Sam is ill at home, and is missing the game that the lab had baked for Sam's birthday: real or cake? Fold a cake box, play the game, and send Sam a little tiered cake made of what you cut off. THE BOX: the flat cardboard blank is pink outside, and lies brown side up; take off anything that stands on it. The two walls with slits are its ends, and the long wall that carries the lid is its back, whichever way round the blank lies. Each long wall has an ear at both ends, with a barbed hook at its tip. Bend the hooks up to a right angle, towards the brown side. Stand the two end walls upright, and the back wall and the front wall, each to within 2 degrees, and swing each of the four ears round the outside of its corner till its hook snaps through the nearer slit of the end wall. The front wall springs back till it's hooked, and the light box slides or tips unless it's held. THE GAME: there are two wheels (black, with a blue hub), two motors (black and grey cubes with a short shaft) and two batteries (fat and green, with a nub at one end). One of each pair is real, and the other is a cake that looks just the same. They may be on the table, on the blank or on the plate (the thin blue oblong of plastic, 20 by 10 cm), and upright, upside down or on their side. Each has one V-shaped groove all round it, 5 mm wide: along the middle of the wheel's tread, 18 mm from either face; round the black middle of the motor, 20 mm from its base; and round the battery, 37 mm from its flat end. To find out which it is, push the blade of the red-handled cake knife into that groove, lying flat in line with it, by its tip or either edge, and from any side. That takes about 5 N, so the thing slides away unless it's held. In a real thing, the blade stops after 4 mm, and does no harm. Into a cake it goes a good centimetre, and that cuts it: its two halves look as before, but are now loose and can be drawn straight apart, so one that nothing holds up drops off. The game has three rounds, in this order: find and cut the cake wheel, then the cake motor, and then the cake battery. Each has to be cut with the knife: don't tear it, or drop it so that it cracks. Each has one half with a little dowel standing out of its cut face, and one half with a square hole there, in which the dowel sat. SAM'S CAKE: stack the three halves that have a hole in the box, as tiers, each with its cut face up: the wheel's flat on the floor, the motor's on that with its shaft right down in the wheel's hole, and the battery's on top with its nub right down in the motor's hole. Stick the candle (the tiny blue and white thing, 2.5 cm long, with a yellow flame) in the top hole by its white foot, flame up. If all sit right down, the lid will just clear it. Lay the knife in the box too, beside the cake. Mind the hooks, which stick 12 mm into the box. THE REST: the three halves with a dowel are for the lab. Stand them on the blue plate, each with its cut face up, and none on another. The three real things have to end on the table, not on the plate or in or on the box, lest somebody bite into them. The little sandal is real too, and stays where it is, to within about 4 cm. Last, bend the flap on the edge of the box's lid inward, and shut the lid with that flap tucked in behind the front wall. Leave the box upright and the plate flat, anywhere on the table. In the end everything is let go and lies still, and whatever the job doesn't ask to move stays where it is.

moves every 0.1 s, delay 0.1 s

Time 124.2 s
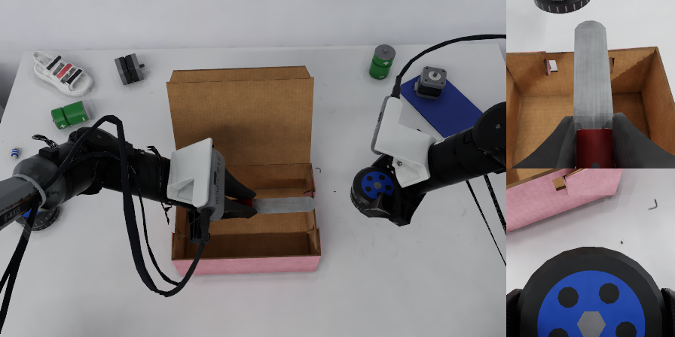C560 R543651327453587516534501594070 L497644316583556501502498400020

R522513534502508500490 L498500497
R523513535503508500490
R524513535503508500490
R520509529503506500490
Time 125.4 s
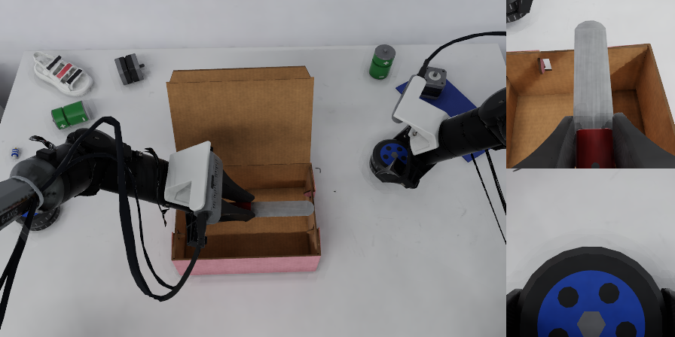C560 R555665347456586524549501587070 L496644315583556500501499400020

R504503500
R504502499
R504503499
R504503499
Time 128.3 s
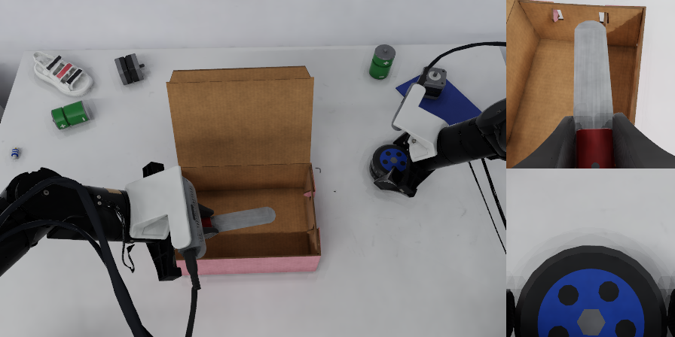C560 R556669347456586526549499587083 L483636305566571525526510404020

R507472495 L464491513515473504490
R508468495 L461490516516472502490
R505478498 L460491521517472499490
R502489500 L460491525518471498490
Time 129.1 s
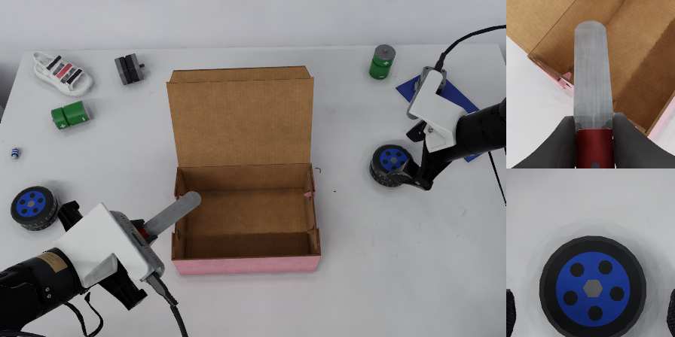C560 R559659345456586526549499587083 L461637303542565563568523431020

L463503547513472496490
L466507550511474498490
L472504547511479499490
L477508547510481499490
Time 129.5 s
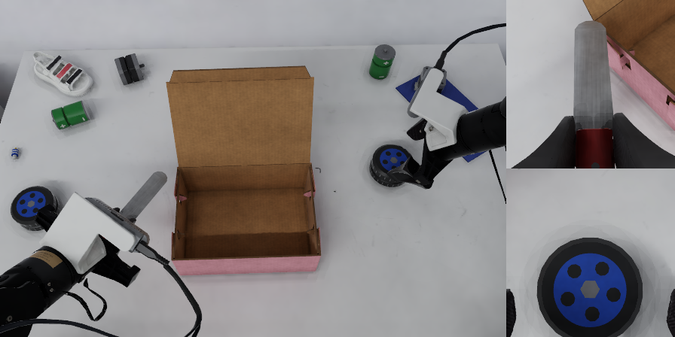C560 R559658346456586526549499587083 L451644311527563573585520451020

L480510548510483498490
L482512550510484498490
L490502542512490499490
L495502542513493495490
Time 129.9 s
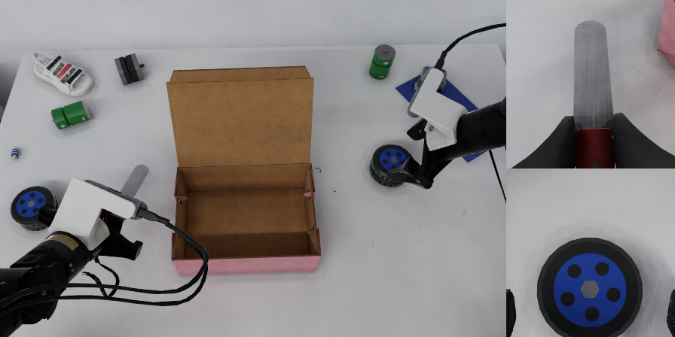C560 R559658346456586526549499587083 L445655319514567573594514469020

L497504546514493492490
L500504548514493489490
L505499546515496488490
L508495544515498487490
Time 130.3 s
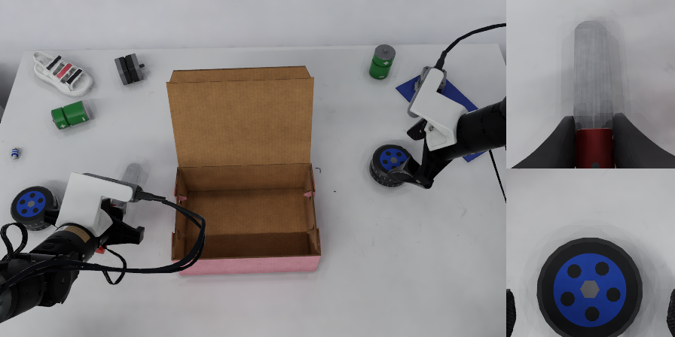C560 R559658346456586526549499587083 L441664325509569572598506482020

L510487536516502491490
L512486530516504494490
L513486525516506497490
L513488524516506498490
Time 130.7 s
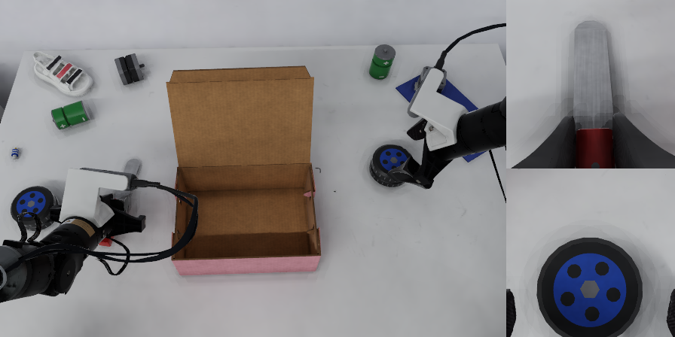C560 R559658346456586526549499587083 L440669330509568573599499488020

L512489522515506498490
L512489520514506499490
L511489517513505499490
L511491515512505499490
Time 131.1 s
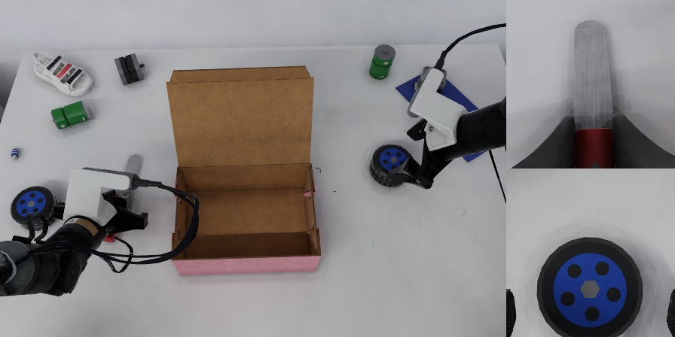C560 R559658346456586526549499587083 L441670332510565576599499488020

L510493514511505499490
L510495512510505499490
L510497510509506499490
L510499509508505500490
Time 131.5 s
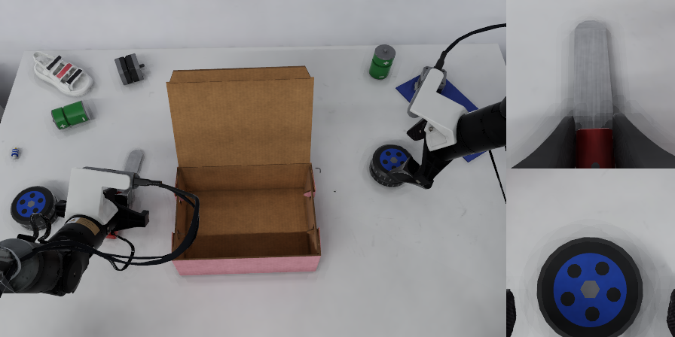C560 R559658346456586526549499587083 L441670334510562578599498488020

L510499508507505500490
L510499506506505500490
L510499506505505500490
L509499506505505500490
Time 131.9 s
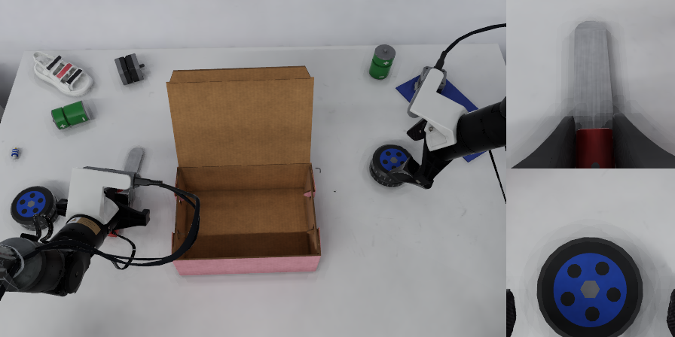C560 R559658346456586526549499587083 L441670334510560579599499488020

L509499506505506500490
L510499506505505500490
L510499505505506500490
L510499505505506500490
L510497505505505499490
L510495505505505500490
L510493505505506500490
L510492505505506500490
L510492505506506500515
L510492505506505500515
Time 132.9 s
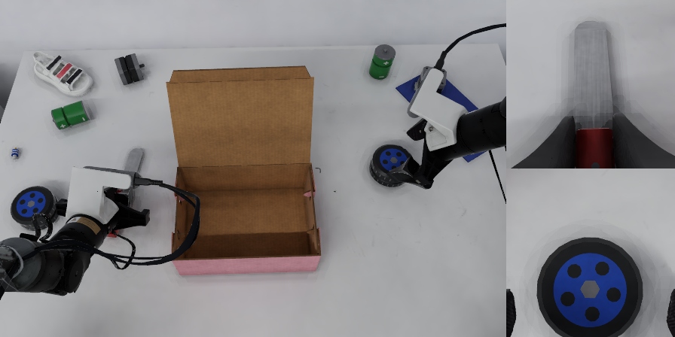C560 R559658346456586526549499587083 L441670334510561578599499488021

L510492506507505499511
L511488510509506499500
L511488510509506499500
L511488510509506499500
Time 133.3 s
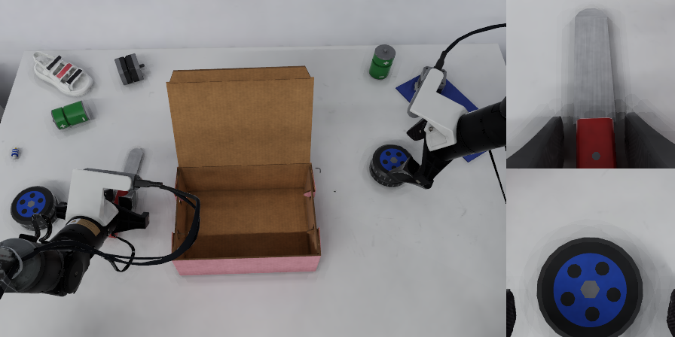C560 R559658346456586526549499587083 L441671333510563577599499488033

L510488510509505499500
L508488510509504499500
L506488509508502499500
L504488508507501499500
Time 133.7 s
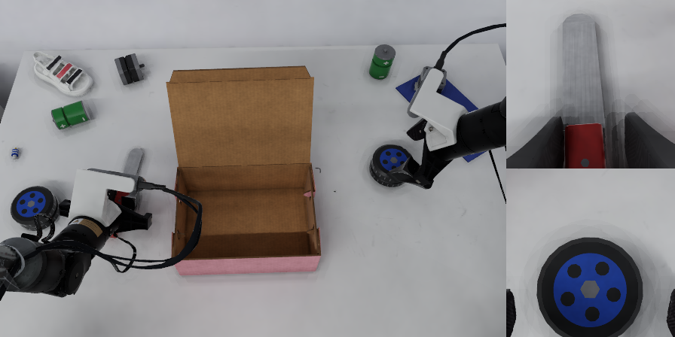C560 R559658346456586526549499587083 L443671334513562578599499484033

L502481501506500499500
L499475494504500499500
L498471489
L496472486
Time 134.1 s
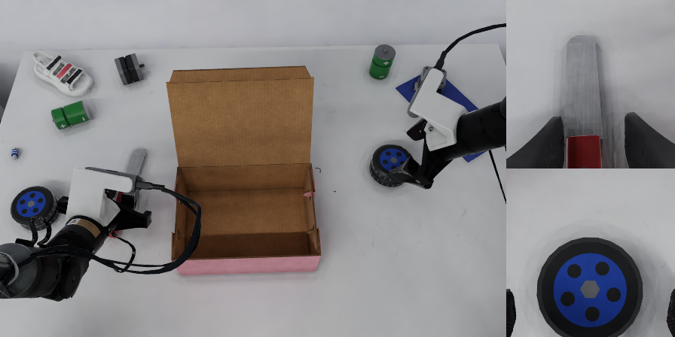C560 R559658346456586526549499587083 L443666333514557581599499483033

L489474488499499507500
L482475492499499514500
L467474493495499520516
L456470494492497520516
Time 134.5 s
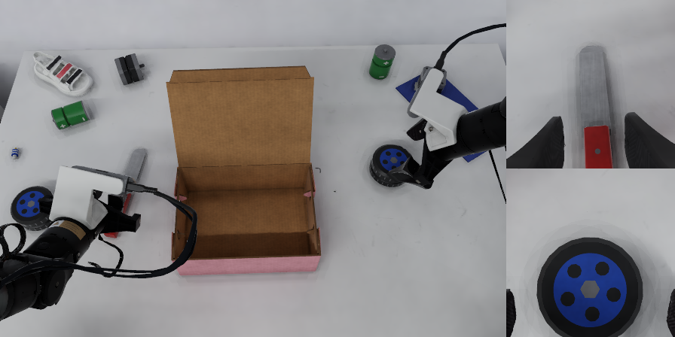C560 R559658346456586526549499587083 L440657329510559580598509482037

L452476493488497516522
L455485491485497511515
L462492492485497506507
L463498491483499502515
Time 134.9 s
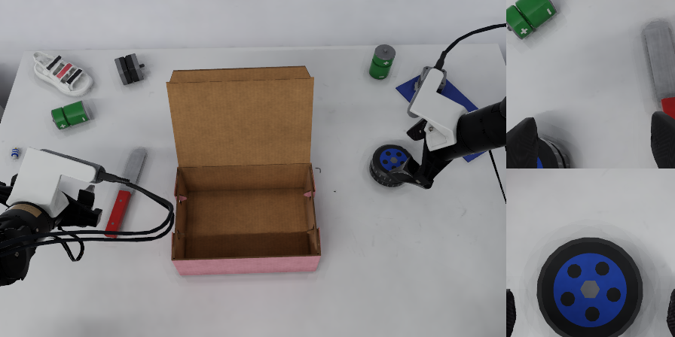C560 R559658346456586526549499587083 L425650327496569572596524483062

L466501492483500498515
L474503493485501496507
L481508494487501492512
L485510494489502490512
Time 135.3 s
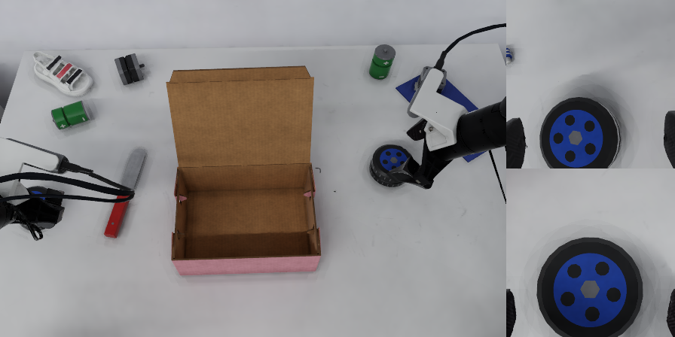C560 R559658346456586526549499587083 L413650324493579561595523481080

L489510495490502489506
L494508497492502489500
L497506497494502489500
L502504498496502490500
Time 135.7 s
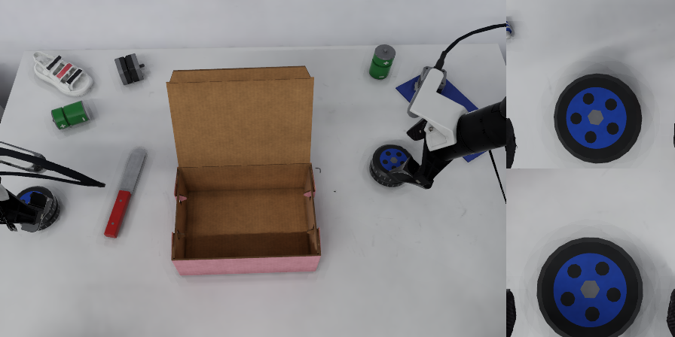C560 R559658346456586526549499587083 L406653323499585553596515478088

L504503498497502490500
L505504498497502489500
L504504498497502488500
L505504498497502487500
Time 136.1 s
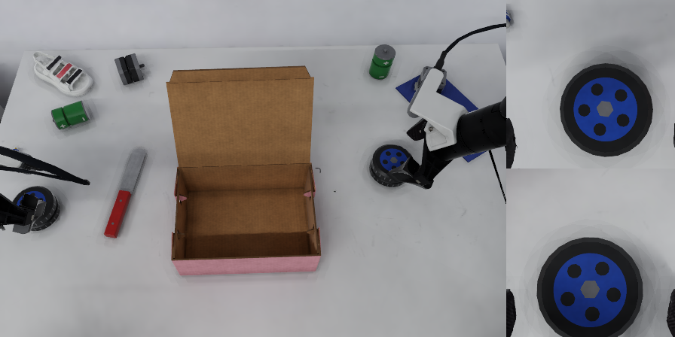C560 R559658346456586526549499587083 L404654322503586551597510477088

L507502499498502489500
L510500500498502490500
L512499500499502491500
L513498500499501492500
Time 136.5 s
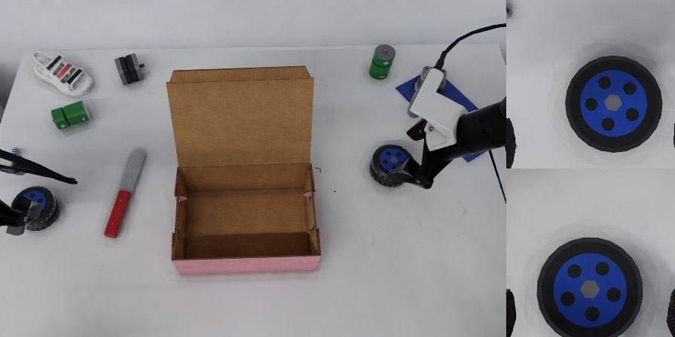C560 R559658346456586526549499587083 L402656322506587549597506476088

L513498500499501492500
L513498500499501492500
L511498500499501493500
L509499499499501495500
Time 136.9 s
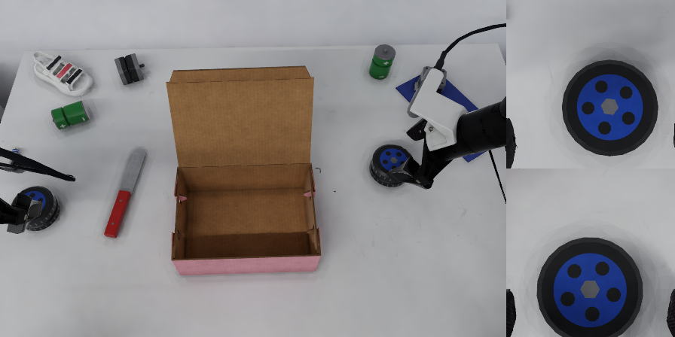C560 R559658346456586526549499587083 L403655322509587549597504476088

L505500499
L502500499
hold
hold
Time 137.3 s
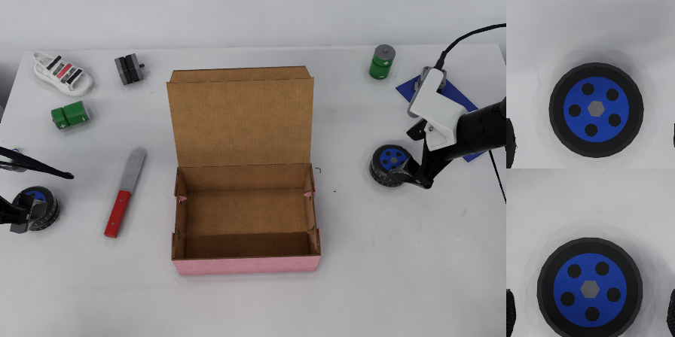C560 R559658346456586526549499587083 L405655322512587549597500476088

hold
L501510503
L502520506
L502518505
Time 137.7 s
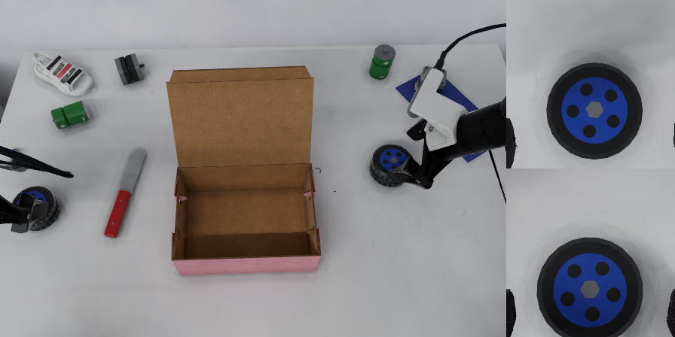C560 R559658346456586526549499587083 L405656323513587548597499476088

L502519504
L503519504
L503520504
L503515502
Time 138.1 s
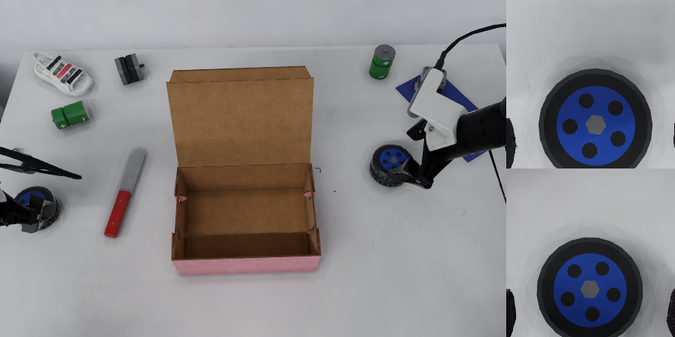C560 R559658346456586526549499587083 L405662325513586549597498477088

L502513501
L503512500
L503512500
L504511499
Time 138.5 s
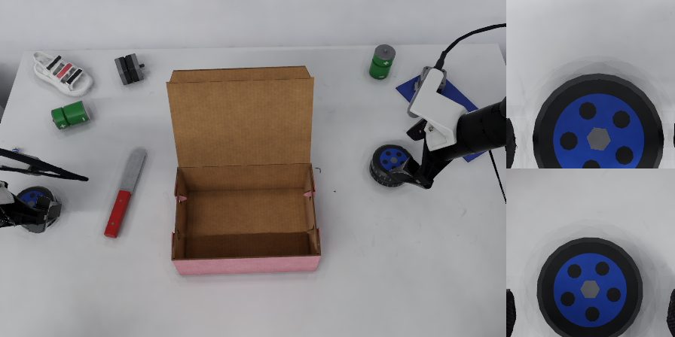C560 R559658346456586526549499587083 L406666326513586549597499477088

L504511499
L504511499
L504509499
L504506497
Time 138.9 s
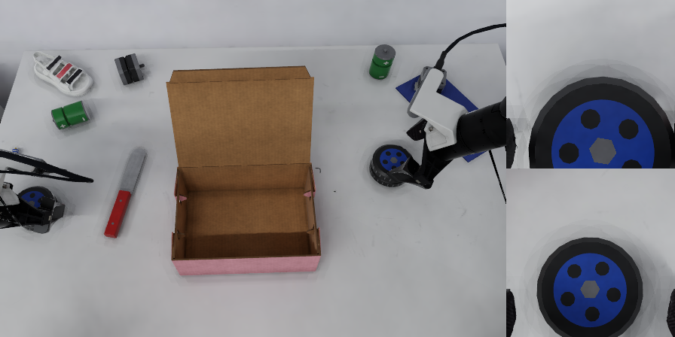C560 R559658346456586526549499587083 L405669327512586549597499478088

L504504496
L503503496
L503502496
L504502496
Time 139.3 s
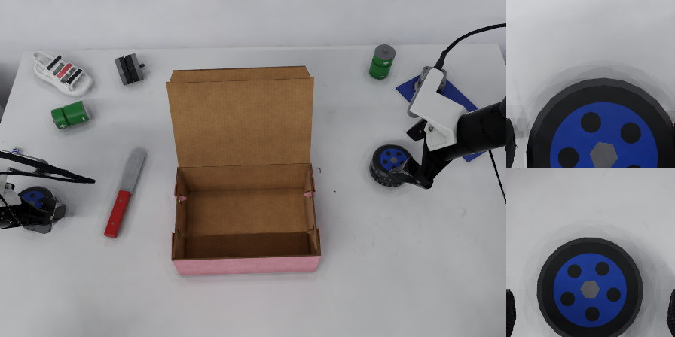C560 R559658346456586526549499587083 L406670328512586549598500478088

L503502496
L503501497
L502500498
hold
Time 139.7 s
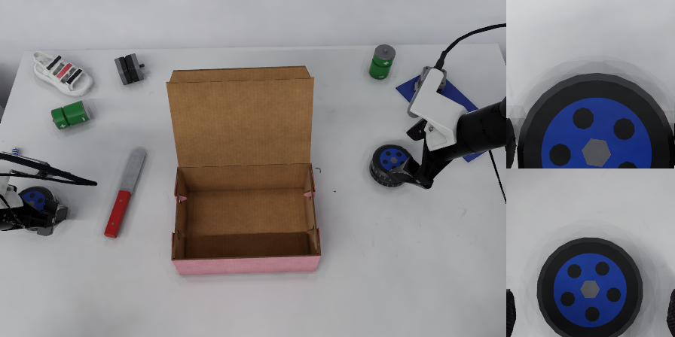C560 R559658346456586526549499587083 L406670327512587549597499477088

hold
hold
hold
hold
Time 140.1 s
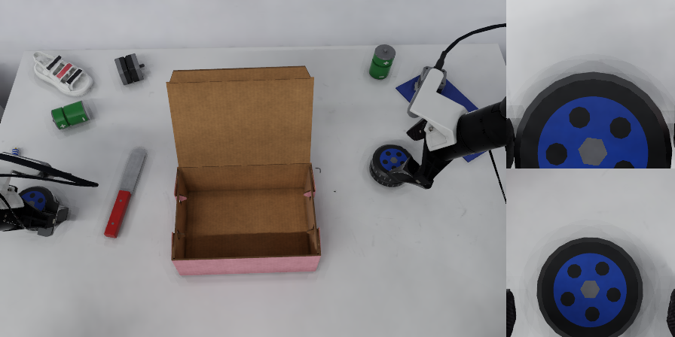C560 R559658346456586526549499587083 L406670327512587548597500477088

hold
hold
L500500500500500499460
L500500500500500499460
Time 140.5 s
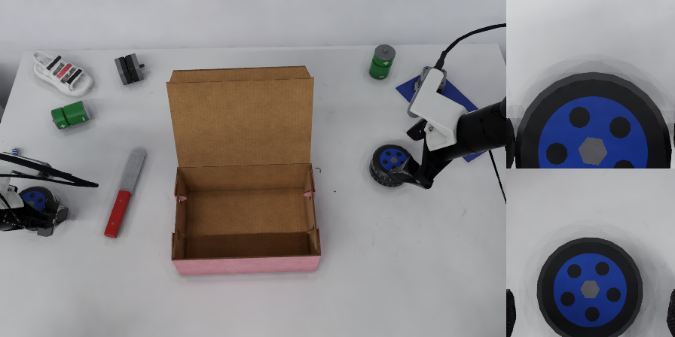C560 R559658346456586526549499587083 L406670327512587548597500476081

L500500500500500499460
L500500500500500499460
L500500500500501499460
L500500500500501499460
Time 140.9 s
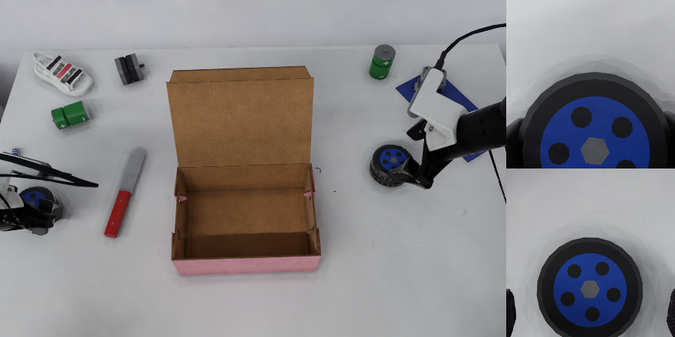C560 R559658346456586526549499587083 L406670327512587548597500476070

hold
hold
hold
hold
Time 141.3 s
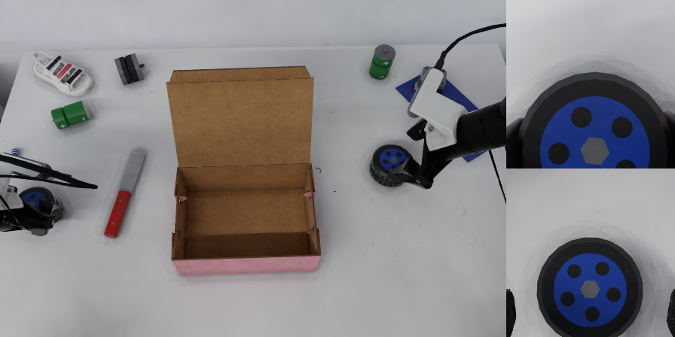C560 R559658346456586526549499587083 L407670326513587548597500475070

L500492501
L500484501
L499477501501499501490
L497472502
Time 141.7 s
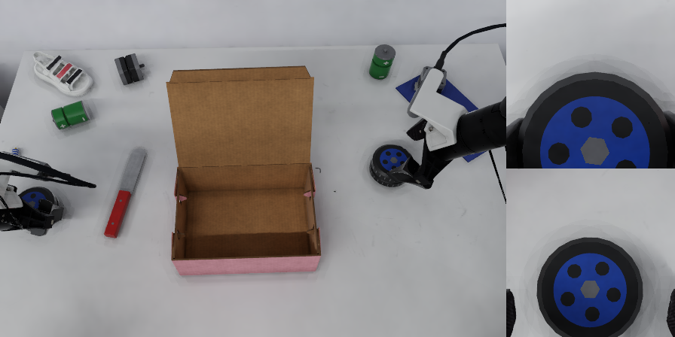C560 R559658346456586526549499587083 L407669326514587547597498474070

L502468500
L508465498
L520457495501500501490
L532450493501501501490
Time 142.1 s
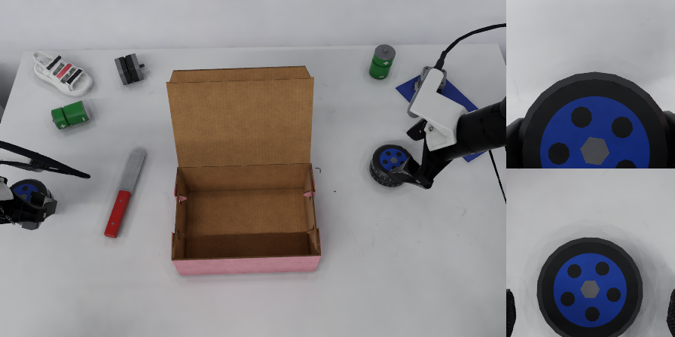C560 R559658346456586526549499587083 L409659325514587547597499474070

L542450492502502500490
L548454491
L545464494503500501490
L540471498503499501490
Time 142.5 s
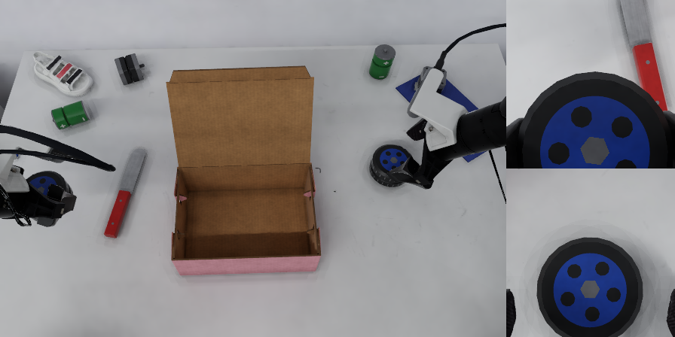C560 R559658346456586526549499587083 L424645320517588545595498469070

L536475501504499501490
L523481505505498500490
L524483506505498500490
L529482506506499500490
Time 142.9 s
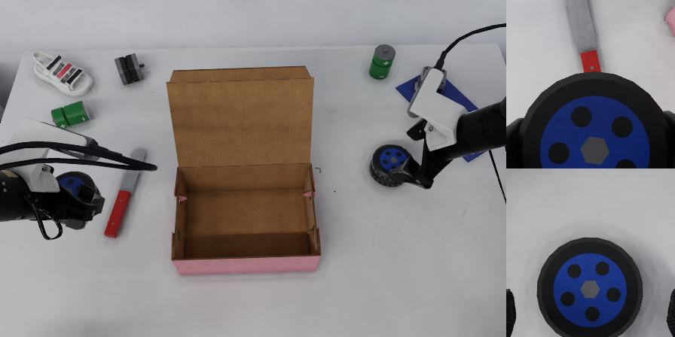C560 R559658346456586526549499587083 L436639316517589543595497468070

L537480506506499500490
L526483508507499500490
L527484509507499500490
L533484508507500500490
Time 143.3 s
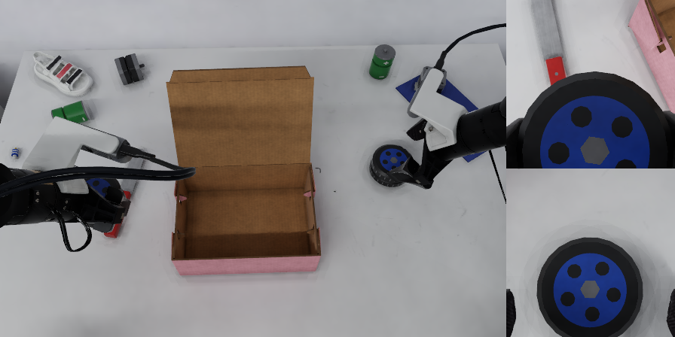C560 R559658346456586526549499587083 L446636314517589542594498467070

L541483508507500499490
L530485510507500499490
L531488510507500499490
L536489510507501499490
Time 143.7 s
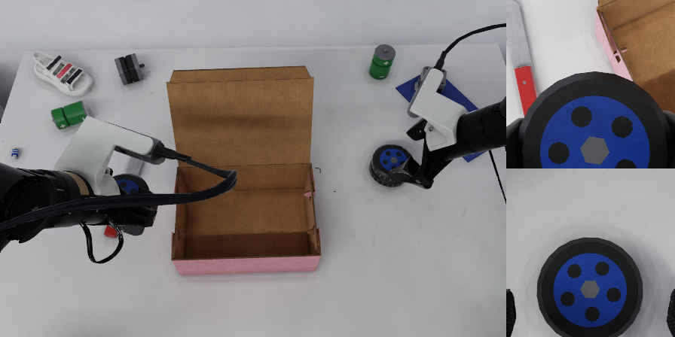C560 R559658346456586526549499587083 L457634312517589542594498466070

L544489509507501499490
L533489511507501498490
L535490510507501498490
L540491509507502498490
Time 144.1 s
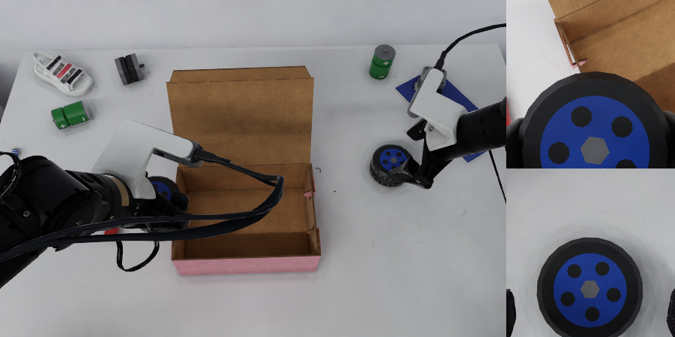C560 R559658346456586526549499587083 L467633311516590541594499465070

L548490508507503498490
L536490510507502498490
L537491509508503498490
L541492508508503497490
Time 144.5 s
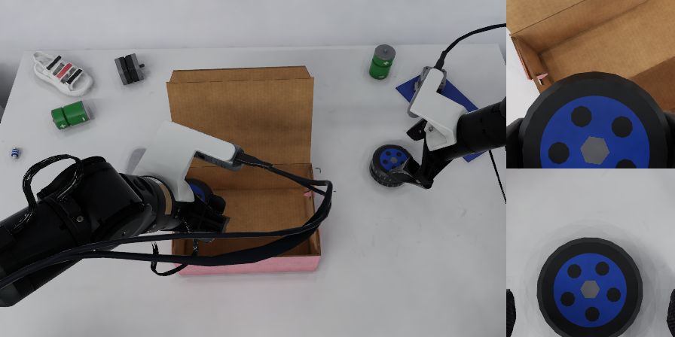C560 R559658346456586526549499587083 L478633310516590541593500464070

L549492507507504497490
L537491508507503497490
L537492508507503497490
L541493507507503497490
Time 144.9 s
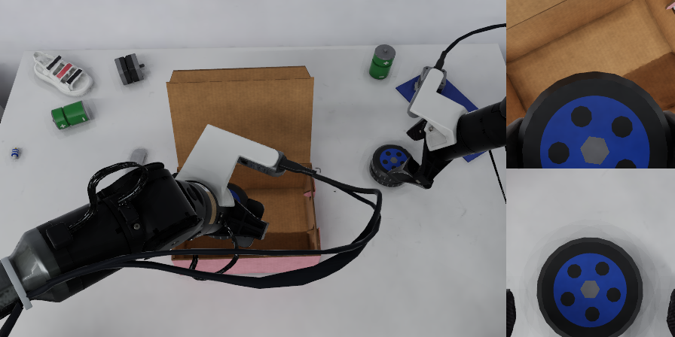C560 R559658346456586526549499587083 L489634309517590541593500463070

L549494506508504496490
L538492507508504496490
L538493507508504496490
L542493507507504496490
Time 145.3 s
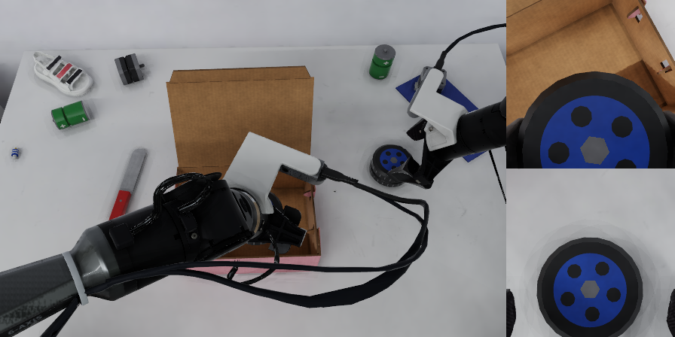C560 R559658346456586526549499587083 L500636308516590541592501461070

L549495506507504496490
L537492506507504496490
L536493506508504495490
L540494506508504495490
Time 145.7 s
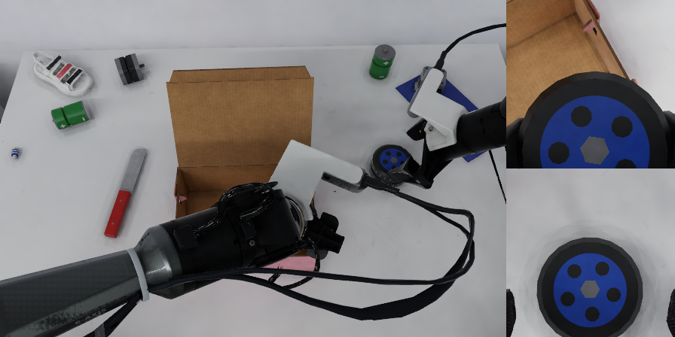C560 R559658346456586526549499587083 L511639308517590540592501460070

L548496506508504495490
L537492506508504495490
L536493506507504495490
L539494506507504494490
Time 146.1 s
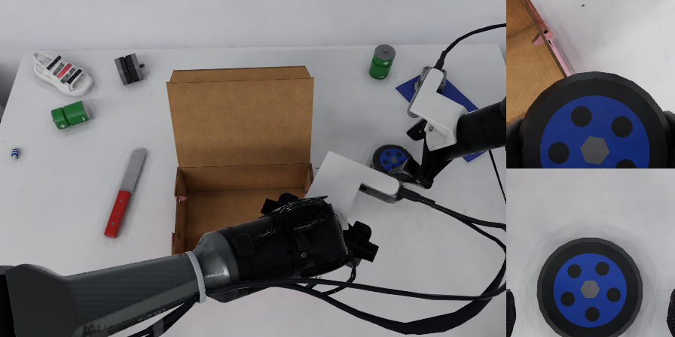C560 R559658346456586526549499587083 L522644307516590540591502459070

L546496506508505494490
L534491506508505494490
L534493506508505494490
L537496508508504493490
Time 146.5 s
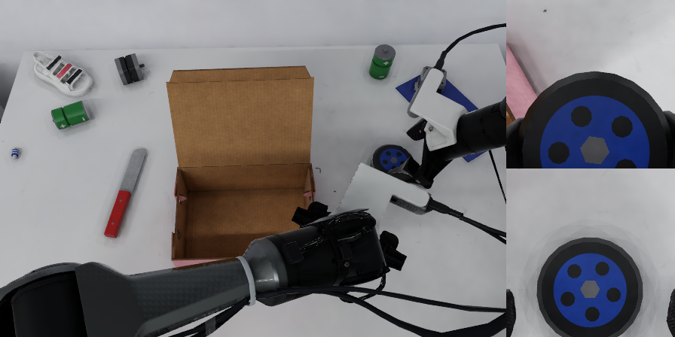C560 R559658346456586526549499587083 L532651307516590539590503457070

L543500508508505492490
L542502507507505492490
L539499507508506492490
L535493508508505491490
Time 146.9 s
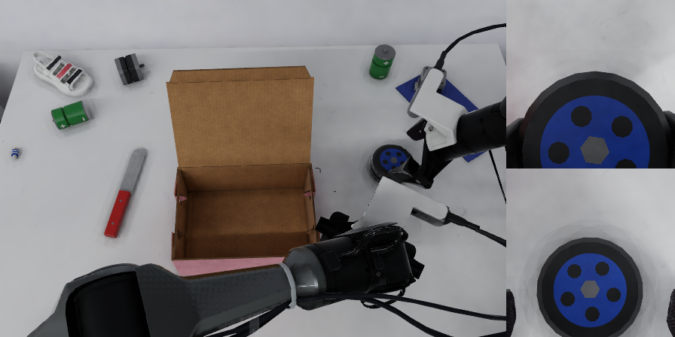C560 R559658346456586526549499587083 L540660307515591539590504456070

L528483508508505491490
L525480508508505490490
L524479508508505490490
L524479508508505490490
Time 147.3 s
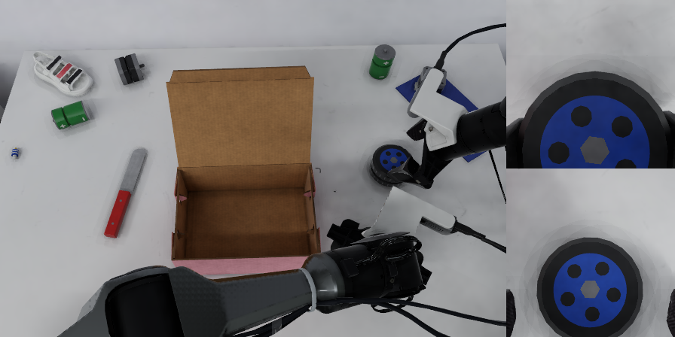C560 R559658346456586526549499587083 L544667307515591538589504455070

L523477508508505490490
L521476508508504490490
L519475507508504490490
L518477507508504491490
